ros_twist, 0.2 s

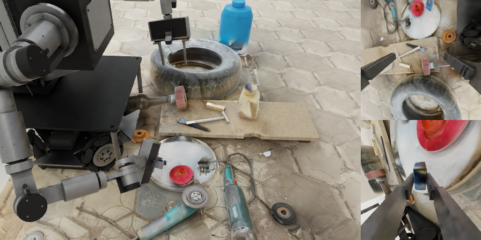R 279 -140 71, 23 66 -71, -24 -67 -70, 20. L 318 176 355, 16 -27 -95, -98 10 -19, 91. Camera 418 -939 970, -5 76 -64, 100 7 0

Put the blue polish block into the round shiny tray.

right_twist: {linear: {x: -0.001, y: 0.003, z: 0.003}, angular: {x: 0.01, y: 0.00, z: 0.01}}
right_gripper: {position: 0.007}
left_twist: {linear: {x: 0.000, y: 0.000, z: 0.000}, angular: {x: 0.00, y: 0.00, z: 0.00}}
left_gripper: {position: 0.092}
